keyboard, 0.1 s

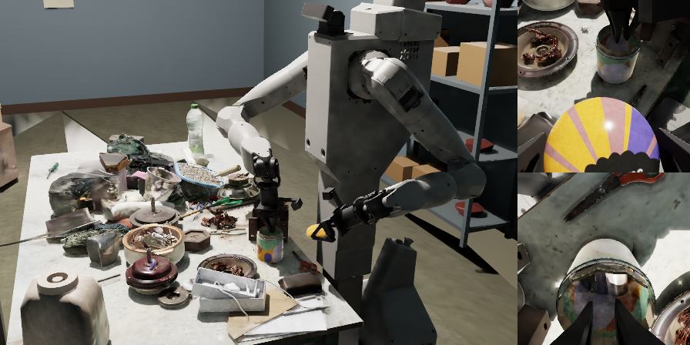R 44 807 1676, 9 100 -2, -26 0 -97, 18. L 189 750 1545, -70 57 43, 53 -1 85, 87. Camera 912, 0 34 94, 100 0 0

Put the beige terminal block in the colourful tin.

R> a1 r6 s1 x1 L> x41
